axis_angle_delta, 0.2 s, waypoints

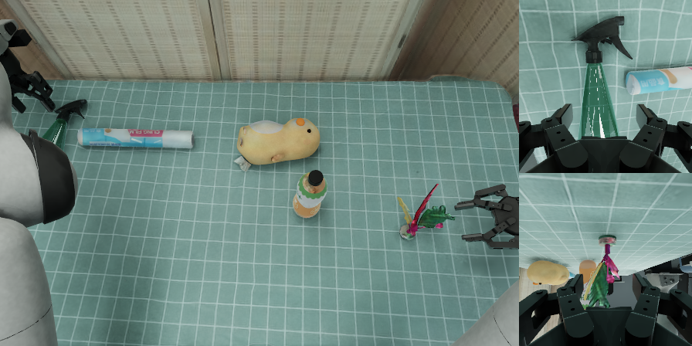R 329 -495 93, 1 91 -42, -100 2 0, 58. L 649 482 131, -25 -13 -96, -11 -98 16, 74. Camera 140 -45 880, 38 -1 -92, -4 -100 -1

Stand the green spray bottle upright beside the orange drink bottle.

right position: 0.0 0.0 0.0; rotation: -0.93 -0.22 -0.31 0.1; gripper: 5.8
left position: 0.3 0.6 0.1; rotation: 0.41 0.57 0.71 1.4; gripper: 7.4
